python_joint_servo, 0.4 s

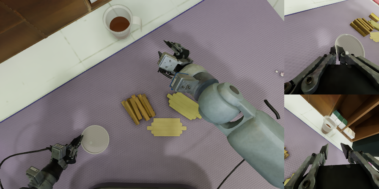R joints -39 53 -25 94 -2 -30 -11, 555 -60 222, 67 39 -64, 74 -39 55, 42. L joints 105 -62 -29 -87 -29 0 22, 227 265 46, 64 -37 -68, -25 -93 28, 6. Camera 346 11 879, 7 0 -100, 0 -100 0
right.servo_j([-0.674, 0.919, -0.431, 1.639, -0.031, -0.519, -0.196])
right.gripper.move(0.042)
left.servo_j([1.834, -1.080, -0.509, -1.517, -0.502, 0.005, 0.381])
left.gripper.move(0.006)

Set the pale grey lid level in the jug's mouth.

left.servo_j([1.783, -1.084, -0.527, -1.634, -0.544, 0.161, 0.315])
left.gripper.move(0.000)
